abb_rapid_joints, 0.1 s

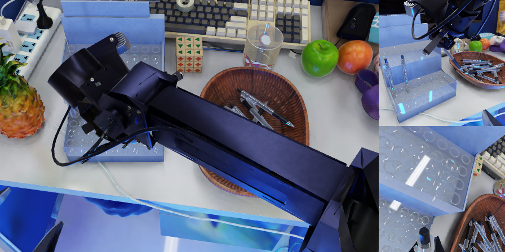R joints 52 125 117 -51 41 13, 420 42 176, 73 -10 -67, 26 -87 42, 9. L joints -19 3 1 2 15 2, 216 185 185, 83 -55 -2, -55 -83 -1, 88. Camera -3 -1 724, 55 -5 -83, -4 -100 4
T_ROB_R: MoveAbsJ [52.3,125.4,117.5,-50.7,41.3,13.4], vmax, fine, tool0;
T_ROB_R: g_MoveTo 9.0;
T_ROB_L: MoveAbsJ [-18.8,3.2,1.1,2.3,15.3,1.7], vmax, fine, tool0;
T_ROB_L: g_MoveTo 87.8;

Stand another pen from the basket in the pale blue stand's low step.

T_ROB_R: MoveAbsJ [54.0,125.0,113.5,-38.9,46.7,18.1], vmax, fine, tool0;
T_ROB_R: g_MoveTo 0.0;
